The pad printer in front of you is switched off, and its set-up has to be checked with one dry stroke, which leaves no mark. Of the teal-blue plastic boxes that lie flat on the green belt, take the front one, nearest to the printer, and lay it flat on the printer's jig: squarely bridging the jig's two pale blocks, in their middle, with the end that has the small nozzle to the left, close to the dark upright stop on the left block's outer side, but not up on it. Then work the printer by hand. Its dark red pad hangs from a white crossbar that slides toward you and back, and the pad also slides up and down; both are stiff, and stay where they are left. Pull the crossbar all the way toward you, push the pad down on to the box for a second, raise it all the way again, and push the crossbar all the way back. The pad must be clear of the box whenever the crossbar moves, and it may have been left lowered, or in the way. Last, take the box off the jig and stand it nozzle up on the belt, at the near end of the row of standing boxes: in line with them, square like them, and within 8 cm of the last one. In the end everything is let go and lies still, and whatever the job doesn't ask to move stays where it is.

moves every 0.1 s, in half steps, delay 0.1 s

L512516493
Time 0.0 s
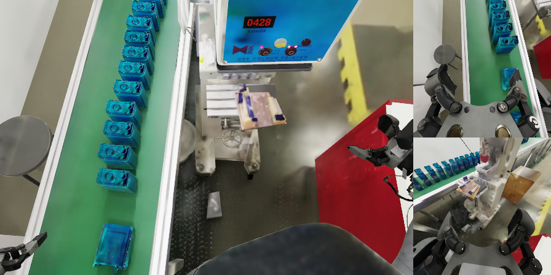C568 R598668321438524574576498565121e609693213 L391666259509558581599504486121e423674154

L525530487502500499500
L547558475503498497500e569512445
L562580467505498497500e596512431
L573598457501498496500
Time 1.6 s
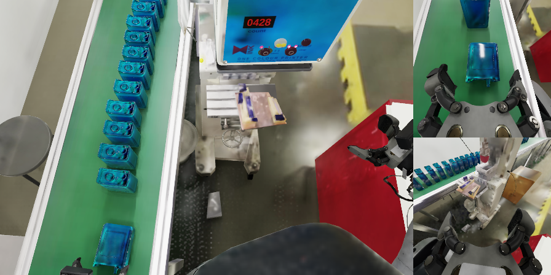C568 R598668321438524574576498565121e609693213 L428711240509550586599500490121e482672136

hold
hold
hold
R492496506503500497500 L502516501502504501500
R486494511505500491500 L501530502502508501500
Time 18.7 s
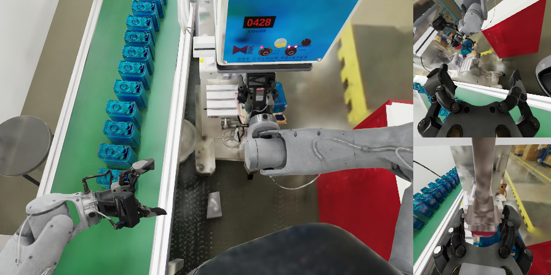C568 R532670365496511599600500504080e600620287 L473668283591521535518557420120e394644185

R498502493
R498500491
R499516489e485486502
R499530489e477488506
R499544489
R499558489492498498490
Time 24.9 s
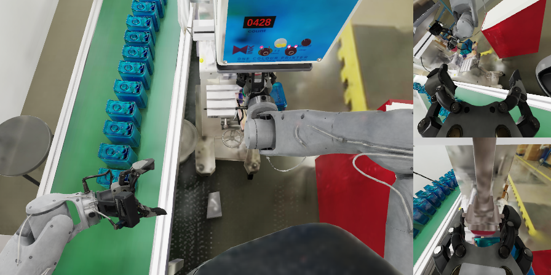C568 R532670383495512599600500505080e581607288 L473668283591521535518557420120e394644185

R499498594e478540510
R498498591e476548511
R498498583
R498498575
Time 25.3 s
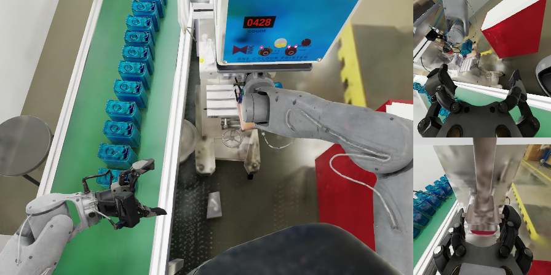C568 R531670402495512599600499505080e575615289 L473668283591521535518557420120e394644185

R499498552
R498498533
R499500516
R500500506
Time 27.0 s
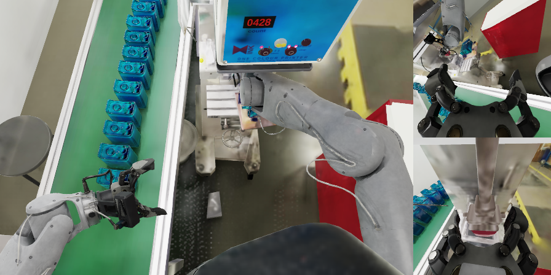C568 R530670409495511599600500505104e571620290 L473668283591521535518557420120e394644185

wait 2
R500498479
R501498456
R505500420495488496509
R511502393492476491509
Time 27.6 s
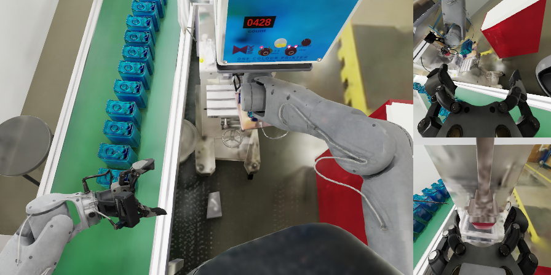C568 R530670400492512599600498508107e577614289 L473668283591521535518557420120e394644185

R528500406490464484508e601426476
R533502431487456479500e595436470
R548502452487458479500
R546502459487458479500
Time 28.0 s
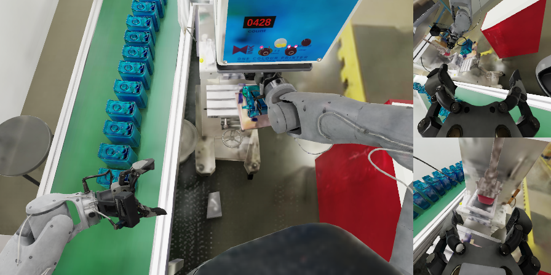C568 R535672384464523590591487539114e593601284 L473668283591521535518557420120e394644185

R546500466487458479500
R547500470490458478500
R548500473490458478500
R545502474490458478500e537492482
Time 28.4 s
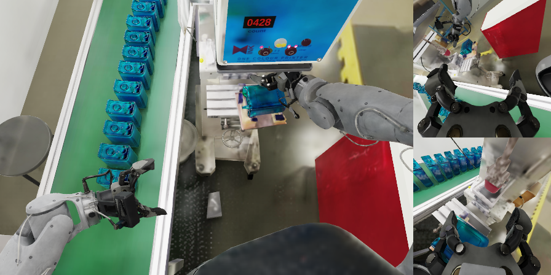C568 R543674374439541568566479572114e601594278 L473668283591521535518557420120e394644185

R545500476490458478505e533500487
R545500476489458480505
R544502478492456479500
R542504477492456479500
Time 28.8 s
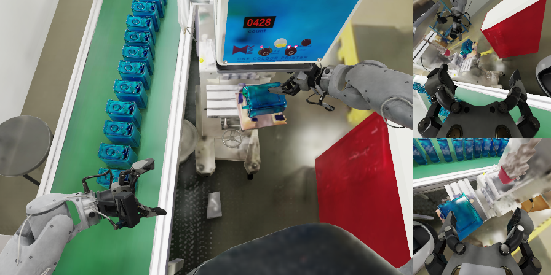C568 R551675367427556540534478592119e604595278 L473668283591521535518557420120e394644185

R539512476490458478500
R535520475490458478500
R526530475489456480500e487554529
R521536477489456480500e462558537
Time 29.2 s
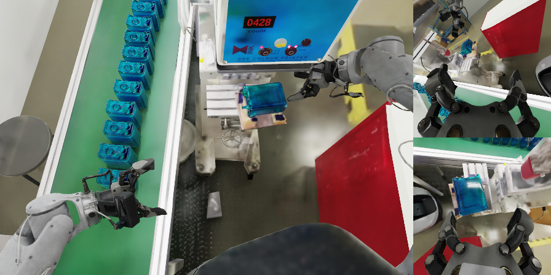C568 R557678361428568514503483598119e601600281 L473668283591521535518557420120e394644185

R512532487491470487500
R507532492495480488500
R502522492497490491500
R499510498
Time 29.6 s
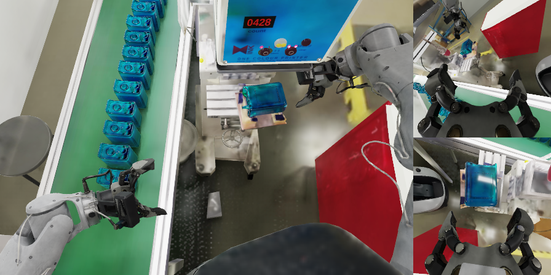C568 R559683359432573500486487598119e595607286 L473668283591521535518557420120e394644185

hold
hold
hold
hold
hold
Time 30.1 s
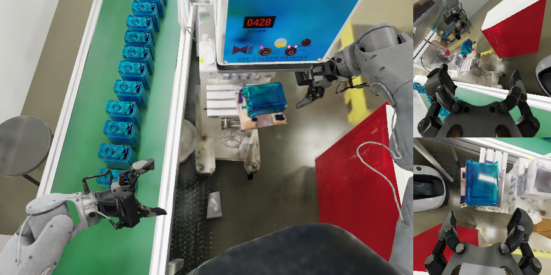C568 R559683359432574500486488598119e594608286 L473668283591521535518557420120e394644185

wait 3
R494508500
R486516498
R476530497
R466538496
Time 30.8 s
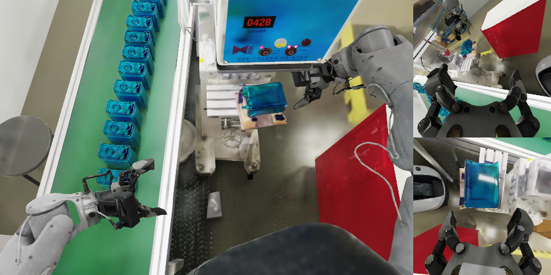C568 R557686359432574500487487598119e593608287 L473668283591521535518557420120e394644185

R468538495
R472530496
R482520497e475506505
R488514498e478502504 Le496488501
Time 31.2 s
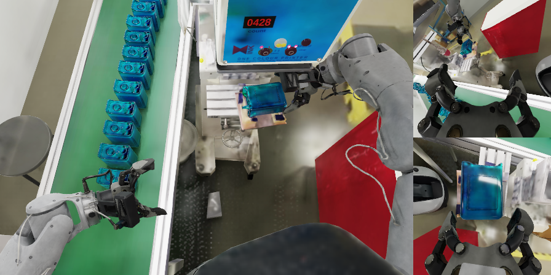C568 R551692359431573500487487598119e590611288 L473668283591521535518557420120e394644185

R499510498501498498462 Le496488501
R498504499500500500462
R500502500500500500474
R501502498501500498479
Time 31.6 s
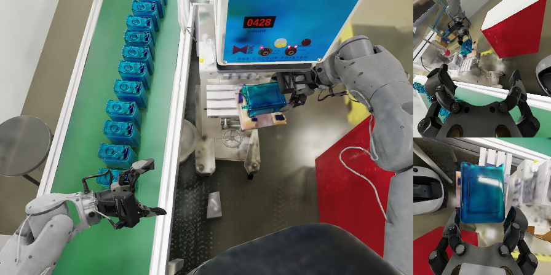C568 R550693358432573500486487598103e588611288 L473668283591521536518557420120e394643185

R501500498501500498479
R501500498500500500479
R504490499
R507478496503498503490
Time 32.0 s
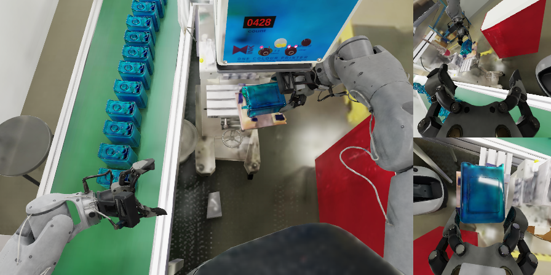C568 R551692358432573500485487598103e589608287 L473668283591521535518557420120e394643185

R506454479509496513490
R503436463512494522490
R485452433517492534490
R466478410521490542490
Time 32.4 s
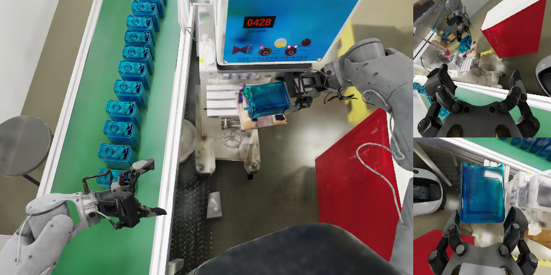C568 R550684351422563503483474595103e595602284 L473668283591521535518557420120e394644186

R458494391518488545490 L520502508501502498500
R457492393519488548490 L540506518501504496500
R458492396520488546490e578524477 L582514533500508492500
R460494396520488546490e577540479 L612520544499510489500
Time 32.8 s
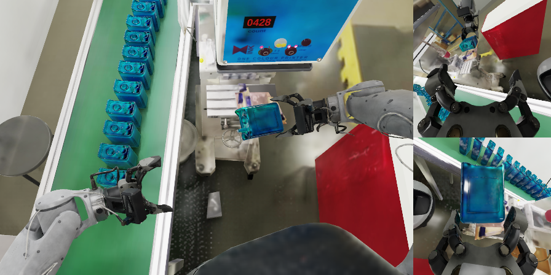C568 R540683327405532501484452586103e608601279 L484670288593518533518557419120e399651195

R459488402519490548490 L627518544498514487500
R461496401516488544490 L624518548500514487500e560556598
R471498424511492533490 L593514537500510492500
R481500451506496521490e534544491 L562510523499506496500
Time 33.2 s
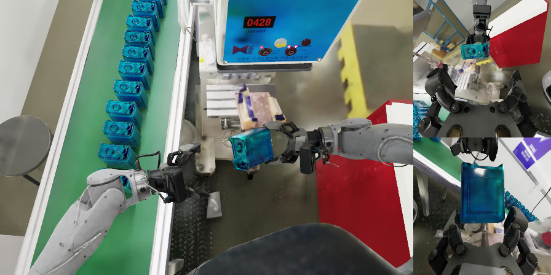C568 R533683309400506495492439579103e617609277 L506673296596511525516555418120e407661208

R490498478503498509490e526526489 L528504512
R496496499 L509502505
R498496501
hold
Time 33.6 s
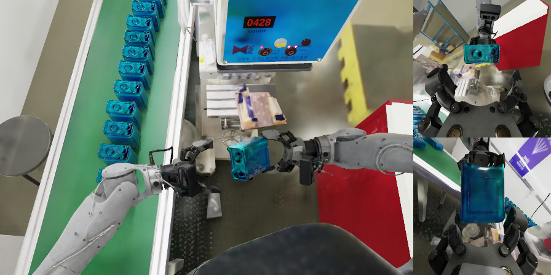C568 R533683308400504495494438578103e619612277 L508673297596510525516555418120e409662212

hold
R499496502
R499496502
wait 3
L512502502
L522504504499500498500
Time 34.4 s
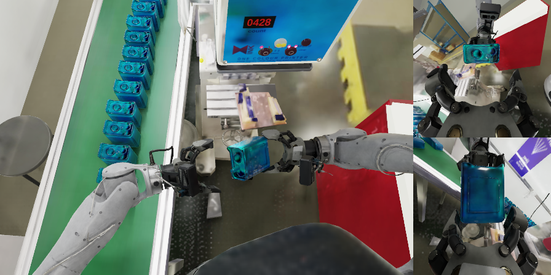C568 R533682308400503495494438578103e619612276 L509673297596510525515555418120e411663213

L541506510
L554510516497500495500
L551506511
L539504510
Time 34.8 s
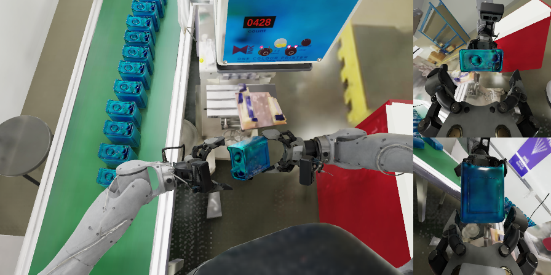C568 R532682308400503495494438578103e619612276 L518675300597508524517553417120e415666217

L525502508
L518502503
L508502502500500500460
L502500501500500500460
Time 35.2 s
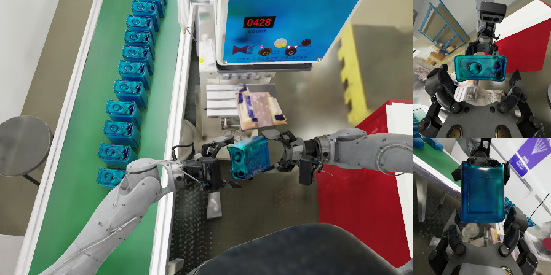C568 R533682308400503495494438578103e619612276 L522675301597508524517553417106e418667219

L499500502500500500467
L500502500500500500472
L500500500500500500472
L501500498500500500472
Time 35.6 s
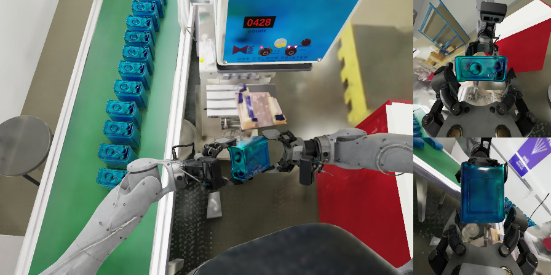C568 R533682308400503495494438578103e619612276 L522675301597508524517553417103e418667219

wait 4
R500500500500500500519
R500500500500500500519
R500500500500500500516
hold
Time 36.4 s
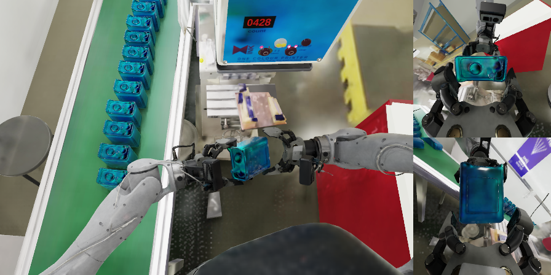C568 R532682308400503495494438578120e620612276 L522675300597508524517553417103e418667219

hold
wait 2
R518500501
R535500502
R569500506 L482490490493492502490
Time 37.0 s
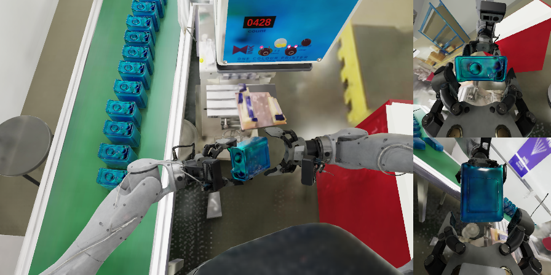C568 R537682307400503494494438578120e623613274 L521675300596508525518552417103e415667216

R594498507e559518455 L466482481489486503490
R578500511e558524455 L437486460480474502490
R554496514503506503500 L414498445472462504490
R525496506 L405514434467458507490
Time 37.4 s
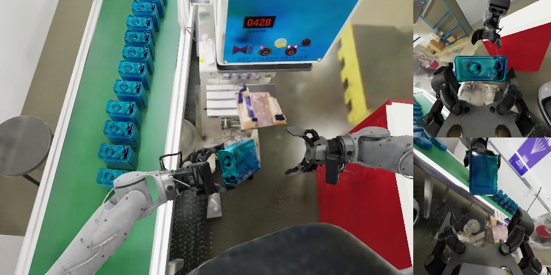C568 R550681308400503495494438578120e629615269 L509673294590515541532541415103e408663204

R510500503 L407518434466458509490
L409522433466460509490
Re517514486 L409522435467460507490
Re517518484 L405526440466458509490
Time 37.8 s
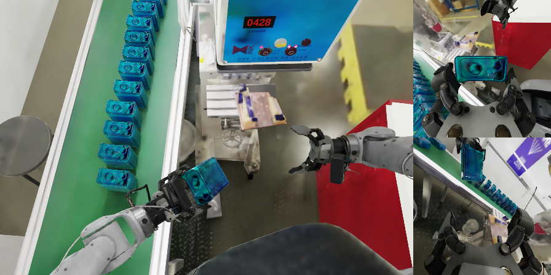C568 R551682308400504495494438578120e631616267 L490677282572532561557522421103e397647182

L402528445466458509490
L390530463466458509490
L376534481466458509490
L368530481466458509490
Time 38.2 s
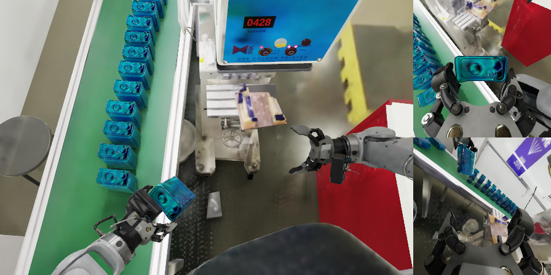C568 R551681309400503496495438578120e633617266 L467683274549552570579507439103e393624169

Re515516486 L368528475466458509490
Re515518486 L378528469467458511490
L389528467467456511490e520418496
L424540475466458509490e503476511
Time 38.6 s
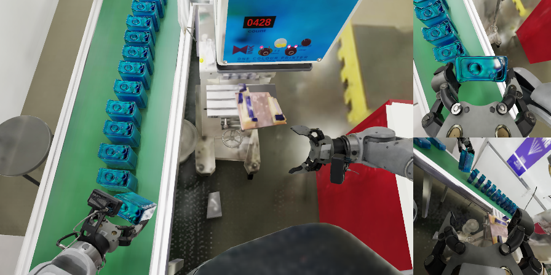C568 R551681309400503496495438578120e634619265 L441689268523571567595500467103e395611165

L451554483466460509490
L456556528474468503490
L446558569483476501490
Re512514489 L465548567494484498490
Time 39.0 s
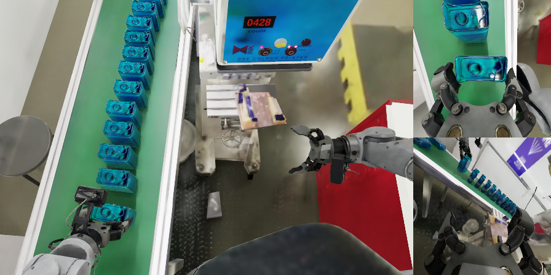C568 R551682309400503495494438578120e635619264 L428702273503585553600502492103e394626170

Re512514489 L496540541499494496490
L504526516
L503514505
L500506500
